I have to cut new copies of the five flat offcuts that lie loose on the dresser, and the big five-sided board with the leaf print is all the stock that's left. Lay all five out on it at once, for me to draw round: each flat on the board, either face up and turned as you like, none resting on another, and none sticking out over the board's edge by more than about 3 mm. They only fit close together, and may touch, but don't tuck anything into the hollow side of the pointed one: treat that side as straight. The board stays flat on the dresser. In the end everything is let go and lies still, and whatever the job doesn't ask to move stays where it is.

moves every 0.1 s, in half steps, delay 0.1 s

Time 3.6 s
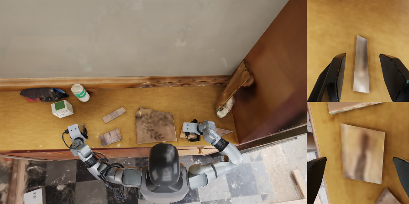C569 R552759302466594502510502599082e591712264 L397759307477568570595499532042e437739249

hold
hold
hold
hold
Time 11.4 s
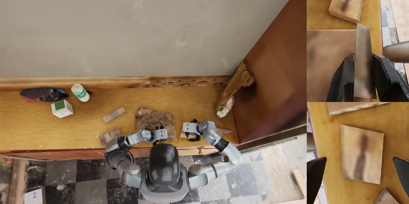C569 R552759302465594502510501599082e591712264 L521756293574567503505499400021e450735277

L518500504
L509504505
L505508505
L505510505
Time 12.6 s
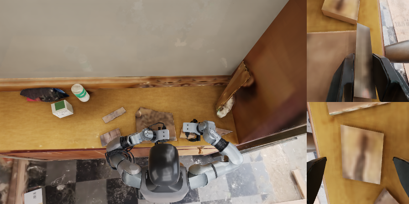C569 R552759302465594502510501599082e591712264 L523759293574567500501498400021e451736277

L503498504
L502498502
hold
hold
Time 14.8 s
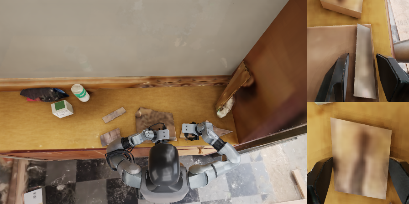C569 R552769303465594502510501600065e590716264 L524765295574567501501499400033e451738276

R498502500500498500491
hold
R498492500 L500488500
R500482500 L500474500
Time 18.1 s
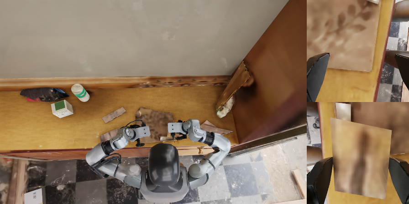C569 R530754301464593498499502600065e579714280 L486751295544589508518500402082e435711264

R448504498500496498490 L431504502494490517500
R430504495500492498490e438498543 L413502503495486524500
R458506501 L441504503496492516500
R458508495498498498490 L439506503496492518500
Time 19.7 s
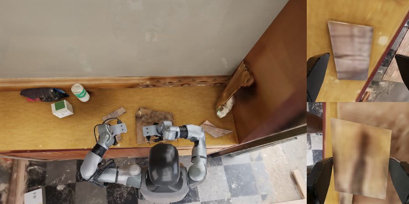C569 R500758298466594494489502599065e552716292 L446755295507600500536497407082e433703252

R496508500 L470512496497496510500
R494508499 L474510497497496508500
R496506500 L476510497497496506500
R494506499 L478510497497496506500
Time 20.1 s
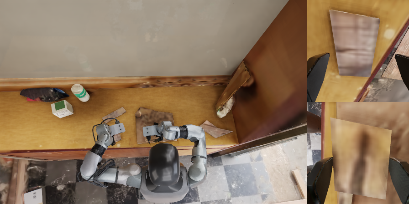C569 R500759298466594494489502599065e552717292 L443757295504600499538498407082e433703252

R494506499 L478510497497496508500
R496506500e500488502 L478510497497496508500
R494504499e500486502 L482508496497496506500
R495504493 L486504496
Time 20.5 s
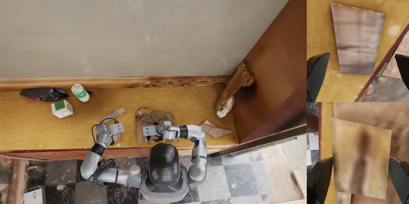C569 R500760299466594495490501599065e553716292 L441758295502600499538498408082e433704252

R493502495 L490504497
R494500499 L490502497
L490502497
L491502495
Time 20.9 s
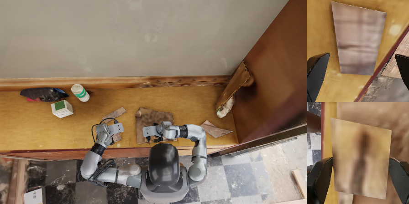C569 R500761298466594494489502599065e553715292 L441758296502600499539498408082e433704252

L493502495
L494502497
hold
hold
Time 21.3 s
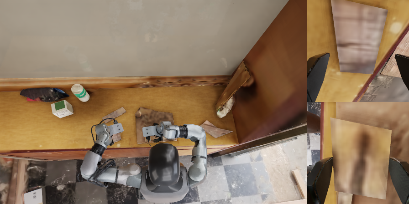C569 R500761298466594495489502599065e552715292 L440758295501600498539498408082e433704252

hold
hold
R500508500 L500510502502502500500
R500516502 L500522504504502500500
R500524502 L501528504
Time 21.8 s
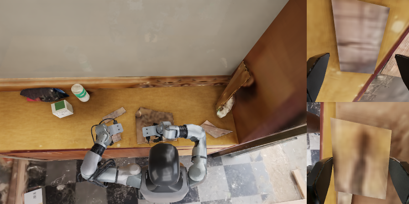C569 R500761298466594494488502599065e552715292 L439760295500600499540499408082e433704252

R502526502 L505532505502502498500
R501520504 L508532503
R500514502 L506532503
R500510502 L504524500
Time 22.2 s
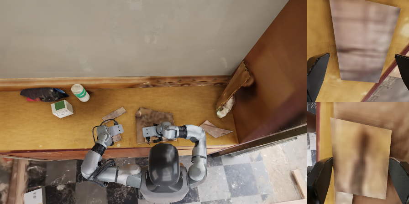C569 R500765298466594494488502599065e553717292 L439765296499600500539500408082e433705253

R500508502e504488500 L504518500
R502504502e504484502 L504510500
R502504496 L506508501
R502504496 L506506499
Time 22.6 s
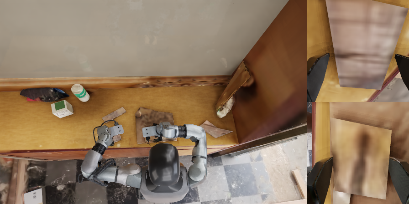C569 R500765299466594495488501599065e553716292 L439768296499600500539501408082e433706254

L506506499
R502500500500500500514 L506502499500500498476
R502500500500500500514 L506502499500500498476
R500502500500500500510 L506502499498500498487
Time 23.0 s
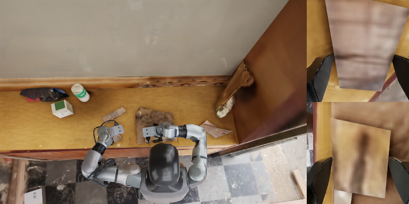C569 R500766299466594495488501599072e553716292 L439768296499600501539501408069e433707254

L506502499498500498491
L506502499498500498491
L506502501500500498491
L504500500
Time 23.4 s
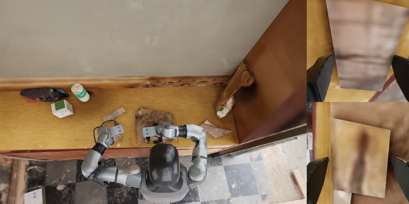C569 R500766299466594495488501599077e553716292 L439768296499600501539501408068e433707254

R500486498 L504490500
R500474498 L504482499
R500458500 L502460500
R502450500 L498442504
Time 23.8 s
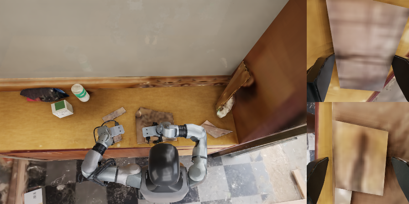C569 R499763299466594495488501599077e553714292 L440767295501600499539499408068e433706253

R502464500e502464502 L495456505
R504484499e502476500 L493476505
L493490505
L493492505
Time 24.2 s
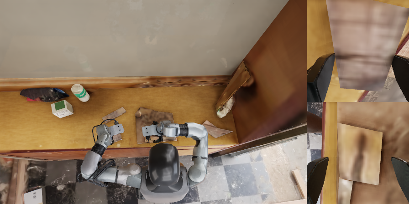C569 R500758299466594495488501599077e553709293 L441761295502600499539498408068e433704252

L493492507
R500498504 L493492507
R500498504 L493494505
L496496501
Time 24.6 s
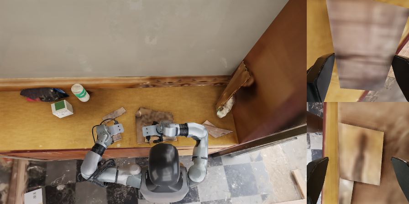C569 R500758299466594494488501599077e553709293 L440761296501600500539500408068e433704252

hold
hold
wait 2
R512490501500504498505 L507488505500508500490
R524482501500506498505 L517474508500516500490
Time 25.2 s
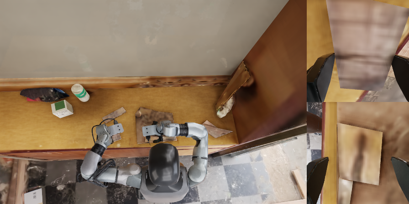C569 R500758299466594495488501599078e554709293 L440760296500600500539500408068e433704252

R542478501499510496500 L534472516500530500490
R552480500499510494500 L550478520498540500490
R566484500499514492500 L556488523498546502490
R575488499499516490500e553466480 L553490525500546502490
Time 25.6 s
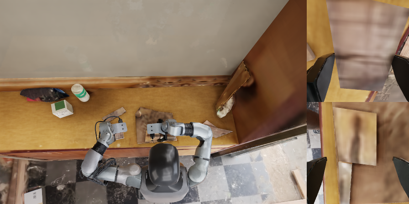C569 R508754301468595498496501600081e559706291 L446756299501600500522500402068e433706255

R551494496499510494500e538468483 L533496514500530502490
R551500494497510494500 L533498514500530502490
R561504495495512493500 L542500517500536502490
R551502498497512494500 L534500516500530500490
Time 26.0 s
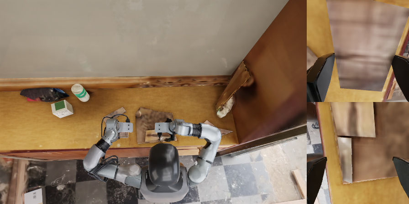C569 R519752301472596501505501600081e567701288 L453755302500600501501501400068e434709260

R551506496497510492500 L533502514498532502490e509498525
R563506500497512492500e536480470 L540502517498536502490e512496530
R554506501497512492500e531480474 L535506510496530500490
R552506500497510494500 L536514504492530499490
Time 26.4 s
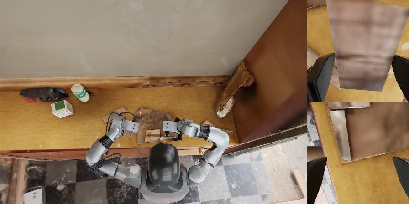C569 R530752302477597503514500599081e574699283 L460753306500600502480502402067e436709266

R563508500495514493500 L543506513496536500490
R552504502499510494500 L537502513498530500490
R554506505499510492500 L535500514500530502490e517488526
R564506504497514492500 L542500519500536502490e520486531
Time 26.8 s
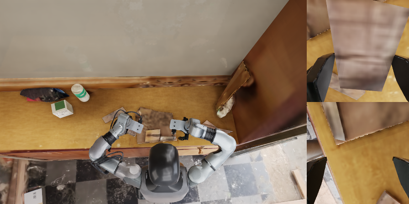C569 R539752303480598503522502598081e579696278 L466754308500600501463501407067e438711270

R554506505499512492500 L537506511496530500490
R554506503497510492500 L535514506492530499490
R566506504497514492500 L544504516496536500490
R556504507499512494500 L539500513498530500490
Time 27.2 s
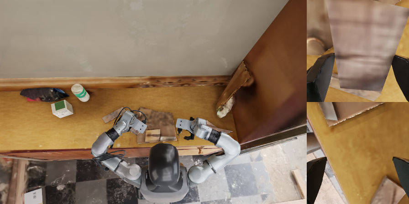C569 R549752303484599503530502596081e583695273 L472755311500600500446500416067e441709275

R558504507497512492500 L536498517500532500490e523482525
R568506506495514491500 L542500519500536500490e531478528
R558504507497514492500 L539504511496530500490
R558506507497512492500 L537510509494530499490
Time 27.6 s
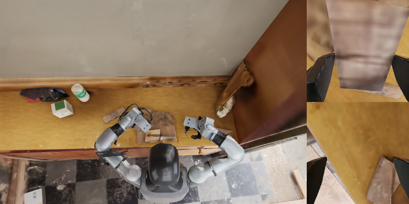C569 R560752304488599503538502593081e586695269 L479754315499600502430501429067e446708280

R570508507497516492500 L546502516498536498490
R558506507499512494500 L538498515498530498490
R560510505497514492500 L536498517500530500490e534480522
R568512504495516491500 L544498521500536500490e545478526
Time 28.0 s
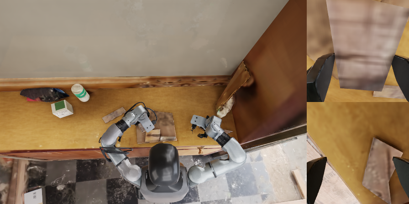C569 R569752305491600503545501589081e587695265 L485755318500600500419500442067e452708284

R560510503495514491500 L539502511498530500490
R556514505495512493500 L531510510496526500490
R552518504495512493500 L533506512498528498490
R554520503495512493500 L538504515500530498490
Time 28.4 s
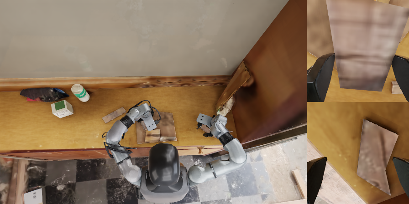C569 R579754306495600501552501585081e588695265 L491756320499600500409499458067e457706288

R536514500497508496500 L523502511500518500490e529486510
R528514501499506496500 L513504506500510500490e520482504
R526516501497504496500 L506508499
R526518499497506496500 L505512495
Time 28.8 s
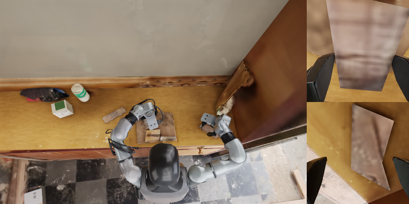C569 R584756307497600500556502583081e588696265 L494757323499600501406499467067e463705290

R524516499497504496500 L508506497
R520514498499504496500 L509506495
R518512500 L506506497
R516512498499504496500 L506506497e506488501
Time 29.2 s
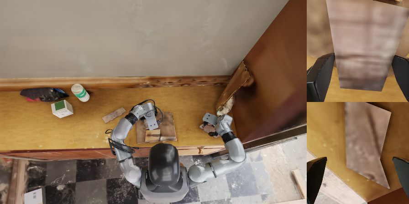C569 R588757307498600500558501582081e588697265 L495759322499600500405499468067e463705290

R518512498496504498500 L504506499e508486501
R516514498496504498500 L506504497
R512510497 L506502497
R508508497 L508498497
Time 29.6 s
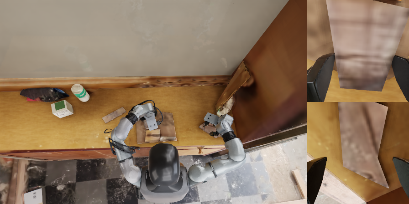C569 R589759307498600500559501581081e588698265 L494760322499600500405499468067e463704290

R506506497 L508496497
R506506497 L508496497
R507506495 L508496497
R507506495 L506496499
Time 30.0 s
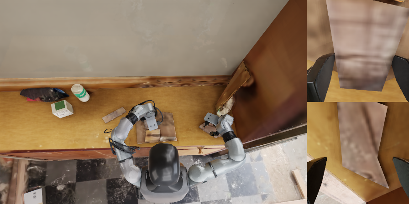C569 R590759307498600499559501580081e588698266 L494760322499600500405499468067e463704290

R504504497 L504498499
R504502499
hold
hold
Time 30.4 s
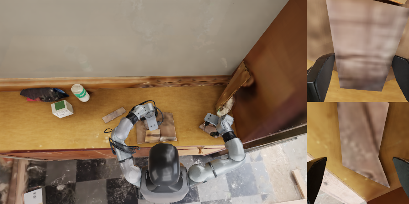C569 R590759307499600499560502580081e588698266 L495760322499600500405499468067e464704290

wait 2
R500510502 L504502502500498498490
R502522502 L506504503
R502528502 L504510502
R498528502 L500516502
